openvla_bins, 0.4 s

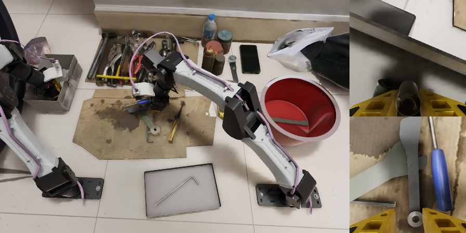R -83 -49 790, -37 48 79, -14 -87 46, 27. L -478 -108 829, 34 32 88, 36 82 -44, 20. Camera 722, -2 -46 -89

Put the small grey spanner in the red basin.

125 132 135 128 128 128 70 128 124 120 128 128 128 88
